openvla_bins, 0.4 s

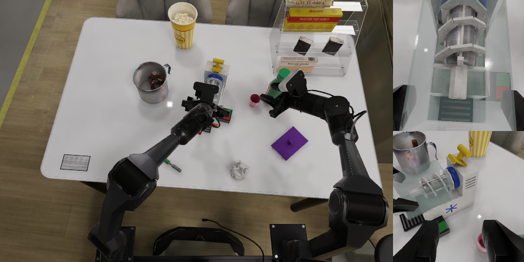R 232 -122 849, -62 -34 71, 69 -67 28, 38. L 39 -91 956, 15 -27 95, 97 24 -8, 78. Camera 978, 1 -38 -92

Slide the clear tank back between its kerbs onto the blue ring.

128 128 128 128 128 128 110 130 123 134 126 128 130 188
